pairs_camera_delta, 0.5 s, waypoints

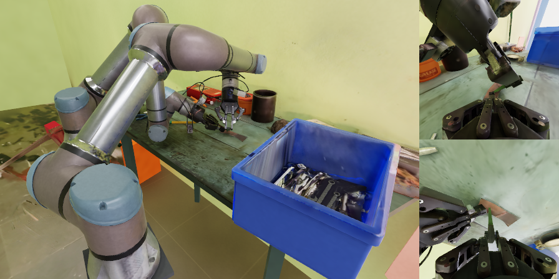R 85 -55 1031, -4 98 -19, 100 3 -5, 21. L 59 -48 1099, 84 50 20, -8 48 -87, 0. Camera 503, 1 -88 -48

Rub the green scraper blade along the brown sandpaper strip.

R: position x=+17 y=+10 z=-12 rotation rx=-1.0 ry=+0.0 rz=+0.0 grip=-20 | L: rotation rx=-0.1 ry=-0.2 rz=+0.1 grip=-1
